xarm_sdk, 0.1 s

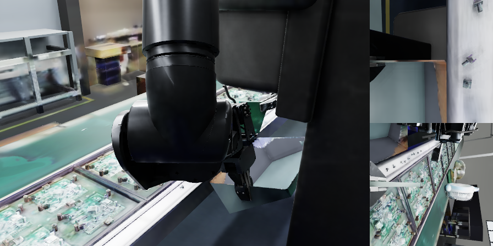R 79 -327 102, 45 86 -24, 88 -47 -3, 7. L -24 -4 -7, -29 -4 -96, 2 -100 4, 3. Camera -260 585 450, 53 -75 -40, -81 -58 0
right.set_servo_cartesian([79.1, -326.9, 102.0, -172.3, -76.0, 54.6])
right.set_gripper_position(59)
left.set_servo_cartesian([-24.1, -4.0, -7.4, 177.7, 16.7, 0.7])
left.set_gripper_position(22)

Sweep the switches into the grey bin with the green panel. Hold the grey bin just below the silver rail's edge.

right.set_servo_cartesian([77.7, -307.0, 103.1, -171.2, -76.1, 53.5])
right.set_gripper_position(0)
left.set_servo_cartesian([-24.1, -4.0, -7.4, 177.7, 16.7, 0.6])
left.set_gripper_position(0)
